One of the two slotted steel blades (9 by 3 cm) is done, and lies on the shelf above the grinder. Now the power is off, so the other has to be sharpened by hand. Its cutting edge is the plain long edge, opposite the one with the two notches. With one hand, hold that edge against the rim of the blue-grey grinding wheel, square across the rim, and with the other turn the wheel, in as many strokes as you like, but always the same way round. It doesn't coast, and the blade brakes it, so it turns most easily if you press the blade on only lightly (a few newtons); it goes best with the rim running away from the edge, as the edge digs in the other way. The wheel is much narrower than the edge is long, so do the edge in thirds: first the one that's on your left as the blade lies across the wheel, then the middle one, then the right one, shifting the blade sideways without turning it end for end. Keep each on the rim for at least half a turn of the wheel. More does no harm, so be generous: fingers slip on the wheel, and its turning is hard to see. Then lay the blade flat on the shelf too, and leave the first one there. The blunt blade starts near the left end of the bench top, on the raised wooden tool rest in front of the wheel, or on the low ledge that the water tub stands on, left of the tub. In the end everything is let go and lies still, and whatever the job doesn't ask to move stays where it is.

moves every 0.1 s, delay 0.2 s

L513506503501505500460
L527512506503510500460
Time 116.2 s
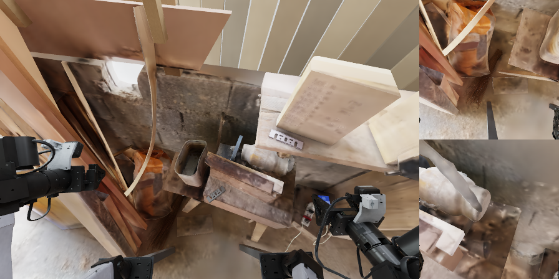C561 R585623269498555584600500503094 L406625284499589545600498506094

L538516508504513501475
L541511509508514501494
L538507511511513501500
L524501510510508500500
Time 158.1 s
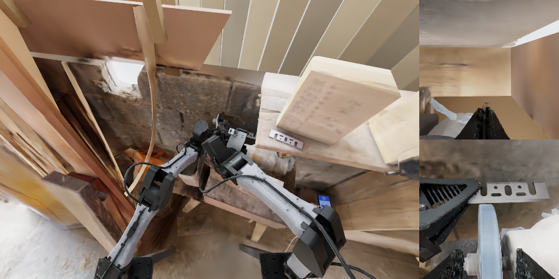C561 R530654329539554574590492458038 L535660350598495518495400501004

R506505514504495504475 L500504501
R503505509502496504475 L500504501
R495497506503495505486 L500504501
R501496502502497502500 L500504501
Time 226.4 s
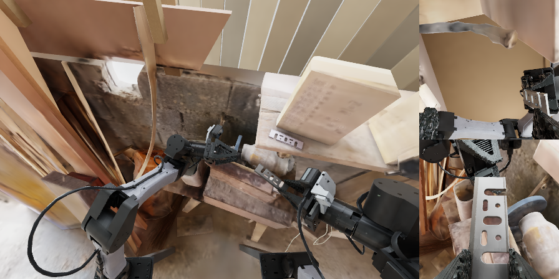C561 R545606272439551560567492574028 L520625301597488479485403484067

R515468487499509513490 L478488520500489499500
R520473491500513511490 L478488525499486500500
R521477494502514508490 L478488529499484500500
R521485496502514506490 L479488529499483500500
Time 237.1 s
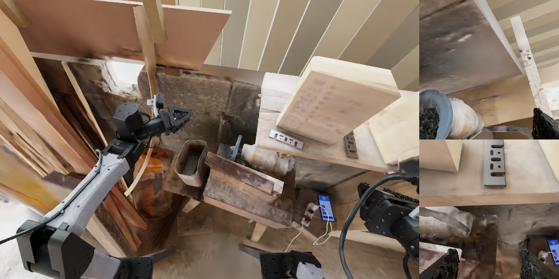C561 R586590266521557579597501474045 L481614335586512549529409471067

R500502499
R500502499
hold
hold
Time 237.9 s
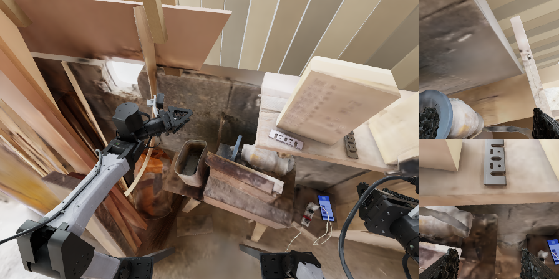C561 R586591267521557579597501474045 L481614335586512549529409471067

done
